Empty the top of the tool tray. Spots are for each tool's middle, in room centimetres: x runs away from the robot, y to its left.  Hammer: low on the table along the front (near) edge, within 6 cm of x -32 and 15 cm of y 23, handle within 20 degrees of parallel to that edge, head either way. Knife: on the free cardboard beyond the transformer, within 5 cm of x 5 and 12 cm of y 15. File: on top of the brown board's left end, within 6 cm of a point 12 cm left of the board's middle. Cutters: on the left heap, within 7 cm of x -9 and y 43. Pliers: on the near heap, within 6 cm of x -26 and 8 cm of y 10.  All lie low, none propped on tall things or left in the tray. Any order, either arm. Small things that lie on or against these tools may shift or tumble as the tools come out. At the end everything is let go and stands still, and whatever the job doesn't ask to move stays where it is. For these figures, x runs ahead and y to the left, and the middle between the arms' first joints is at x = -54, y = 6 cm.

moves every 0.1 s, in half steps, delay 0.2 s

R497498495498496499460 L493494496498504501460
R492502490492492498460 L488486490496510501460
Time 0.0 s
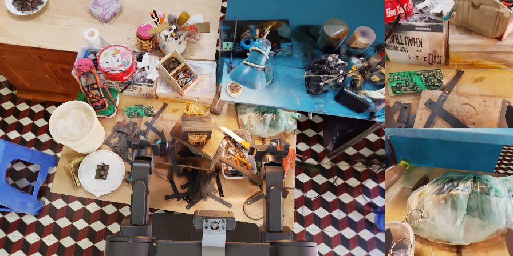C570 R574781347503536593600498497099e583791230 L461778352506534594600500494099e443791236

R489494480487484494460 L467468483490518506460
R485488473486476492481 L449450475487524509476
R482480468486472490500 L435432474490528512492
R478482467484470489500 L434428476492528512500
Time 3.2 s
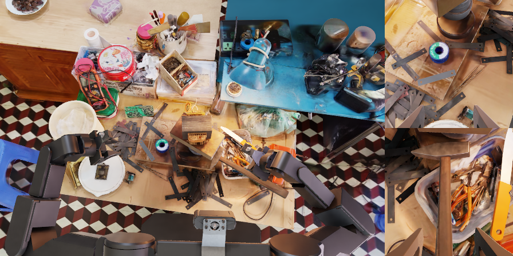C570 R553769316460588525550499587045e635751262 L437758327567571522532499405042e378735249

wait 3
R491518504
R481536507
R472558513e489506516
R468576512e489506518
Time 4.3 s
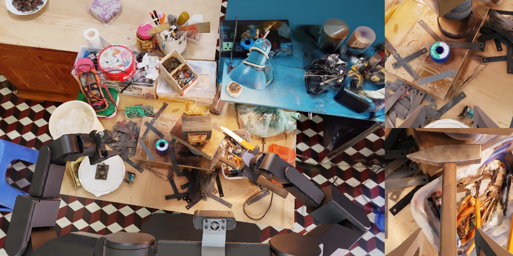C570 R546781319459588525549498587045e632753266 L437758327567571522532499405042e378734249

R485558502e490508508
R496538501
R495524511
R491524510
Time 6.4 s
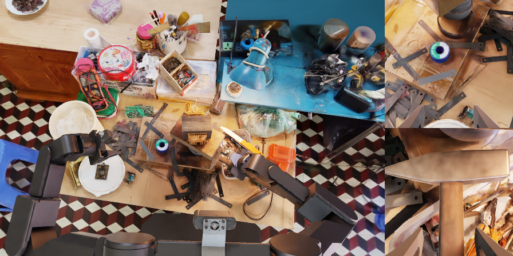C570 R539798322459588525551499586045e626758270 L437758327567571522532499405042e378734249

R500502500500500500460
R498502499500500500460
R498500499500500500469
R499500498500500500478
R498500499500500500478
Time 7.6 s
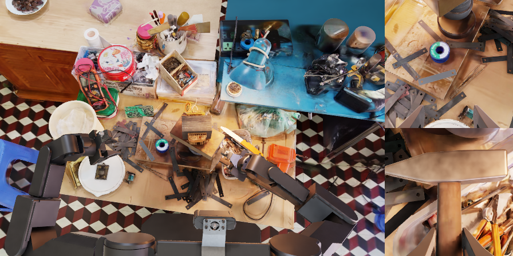C570 R539797319461589524551499586023e626758269 L437758327567571522532499405042e378734249

R488468447498490506490
R481478443496488505490
R473488439495486505490e503494505
R465488432492484506490e500496508
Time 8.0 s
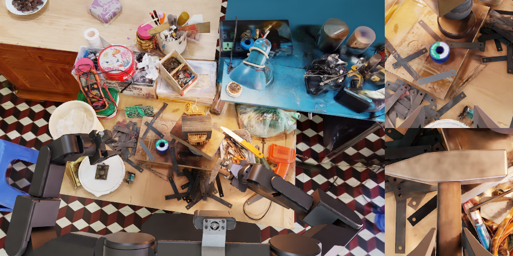C570 R537792309458589519546503589023e628757266 L437758327567571522532499405042e378734249

R450490441493482504490
R437486466496486505490
R426482482499486510490
R426486490500488508490e451516551
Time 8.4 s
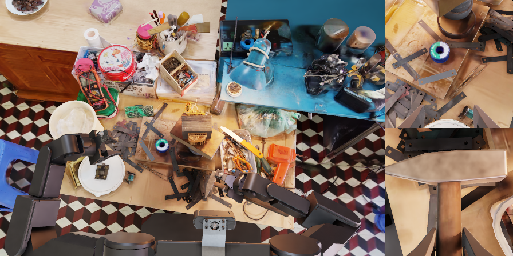C570 R531793297457590509539510592023e626759268 L437758327567571522532499405042e378734249

R434496500499492504490e449510558
R426498505499490502490
R421498501499490504490
R420498505498490506490
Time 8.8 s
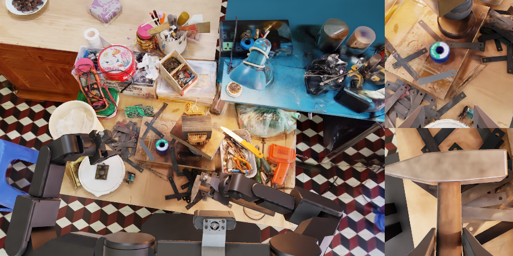C570 R517794294454589503532514594023e615764276 L437758327567571522532499405042e378734249

R426502505499492504490e437502555
R427508509499494502490e439496556
R429510509502494501490
R428514507499496504490
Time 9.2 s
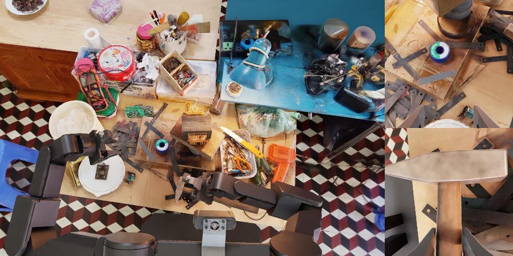C570 R502796294452588498526516595023e602769283 L437758327567571522532499405042e378734249

R429516509
R432524512e437498532
R432524514e437496532
R434524515
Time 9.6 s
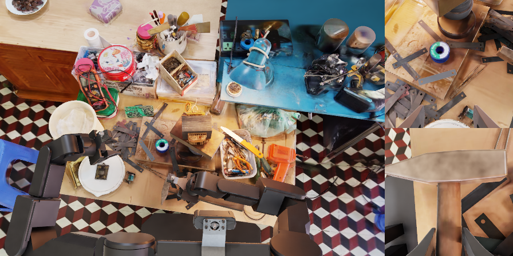C570 R488800294451587496524518595023e589771289 L437758327567571522532499405042e378734249

R431524516
R436522515
R449524511
R462520510
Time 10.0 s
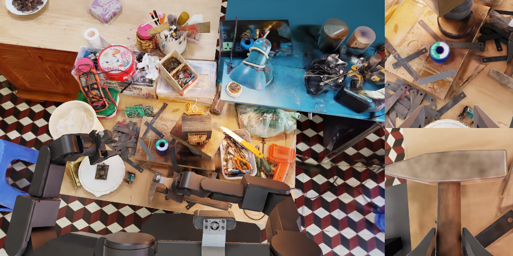C570 R475807296451587496524518595023e577772292 L437758327567571522532499405042e378734249

R473518509
R475512508
R481504503
R485502500
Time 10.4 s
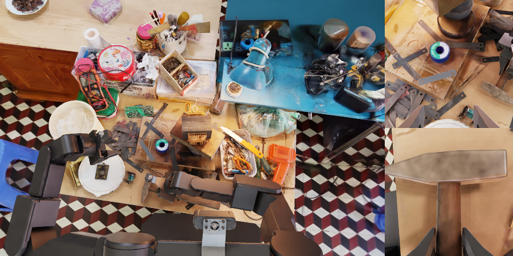C570 R468812297452587496524517595023e570772293 L437758327567571522532499405042e378734249

R489504501
R490506499
R488506499
R487502496
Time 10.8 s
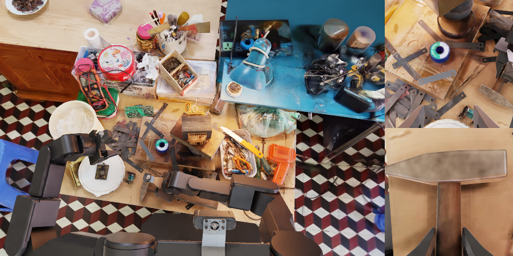C570 R467814298452588497525517595023e568772293 L437758327567571522532499405042e378734249

R489502495
R493506494
R497504495
R498502493
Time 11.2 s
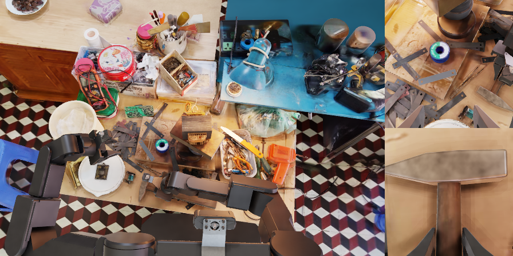C570 R465816299451587497524517596023e567772293 L437758327567571522532499405042e378734249

R498500493
R498500493
R498500493
R497502495
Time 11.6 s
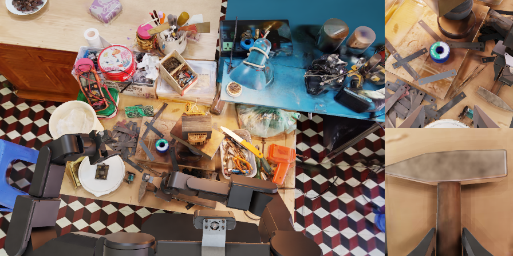C570 R465816298451587497524516596023e567772293 L437758327567571522532499405042e378734249

hold
hold
hold
hold
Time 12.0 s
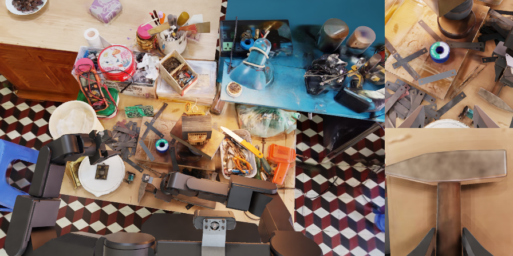C570 R465816298450587497524517596023e567773293 L437758327567571522532499405042e378734249

R502500501500500500520
R502500501500500500520
R502500501500500500518
hold
hold
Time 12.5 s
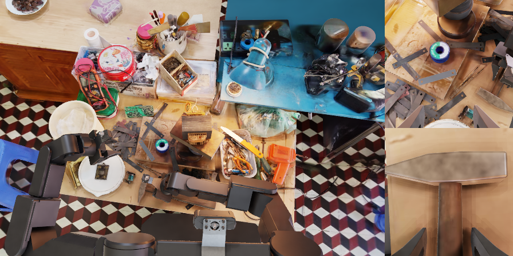C570 R465816297450587497524517596039e567773293 L437758327567571522532499405042e378734249

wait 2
R508490502
R512480503
R524452504
R541436509502502499500
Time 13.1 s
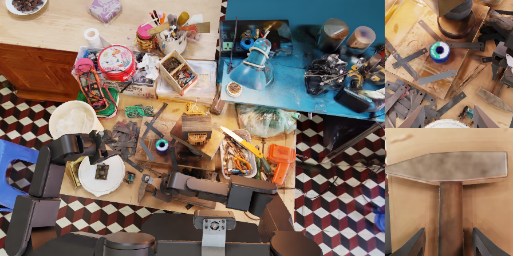C570 R465815297450587496523517596041e568773293 L437758327567571522532499405042e378734249

R567426514502506499500
R579422516504508499500
R584436511502508499500
R576450509503506497500
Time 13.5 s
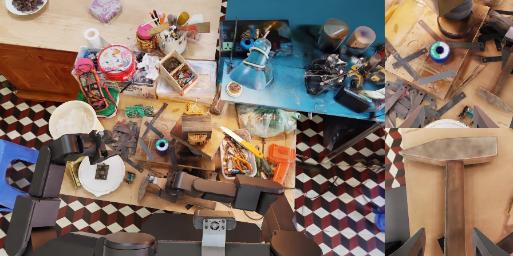C570 R473806296453588497526517595041e574772293 L437758327567571522532499405042e378734249

R572456510503508497500e564464518
R549466511504506499500e546460527
R555468511507502496500
R563470499502504494500
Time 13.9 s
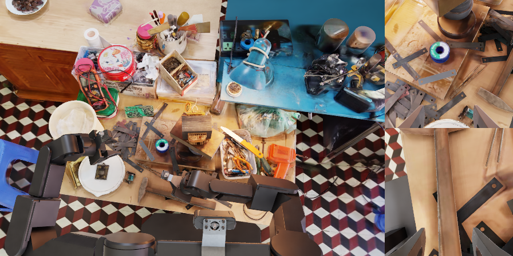C570 R487798296455589500532517593041e585769293 L437758327567571522532499405042e378734249

R577466498502506494500
R555472505501504496500e547452523
R551470512503504497500e546442529
R566468518508504492500
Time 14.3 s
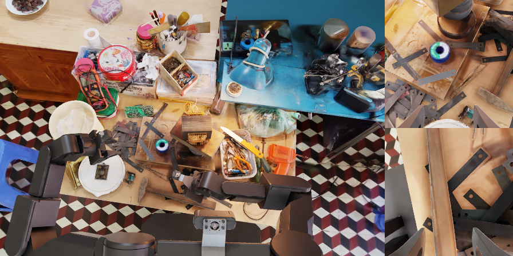C570 R498794295458591501536516592041e595764294 L437758327567571522532499405042e378734249

R582472510502508492500
R552480506501504496500e546450513
R549476518503506497500e543440518
R565474526505506491500
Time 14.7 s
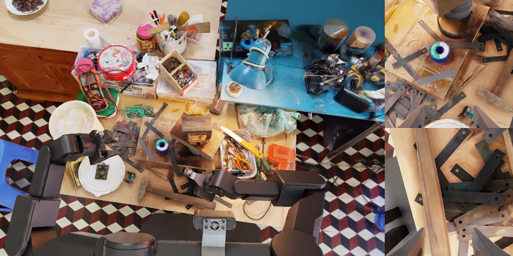C570 R509790296462592503540514590041e604755296 L437758327567571522532499405042e378734249

R585478523503510490500
R555484517502508494500
R550476522504506495500e542440507
R558472524504508495500e548428505
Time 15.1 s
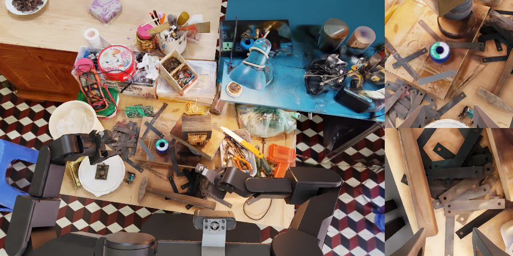C570 R520787299466594505545512588041e613746296 L437758327567571522532499405042e378734249

R584472534507510489500
R556486515502508492500
R551482518502506494500
R558474524504506495500e544440483
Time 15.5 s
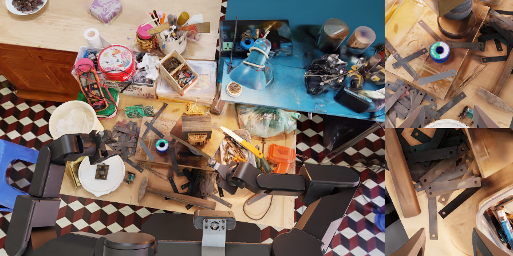C570 R531784303470595507550509586041e622736295 L437758327567571522532499405042e378734249

R581472537505514491500e559426473
R577474550505514489500
R565486549503510490500
R561488558502512492500
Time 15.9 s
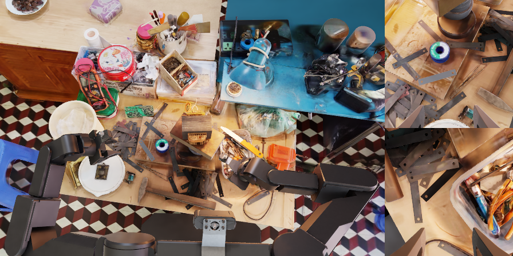C570 R541780306475596509554506584041e630728291 L437758327567571522532499405042e378734249

R559488572503516490500
R552488583505516491500e512454501
R547488586505516491500e504456507
R541492561505512491500
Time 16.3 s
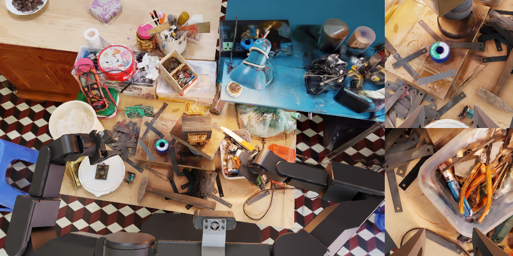C570 R550780314480597509558505581041e634722288 L437758327567571522532499405042e378734249

R535498545502510494500
R534498543499508496500
R538494552502510494500
R534492549504510495500e500468506
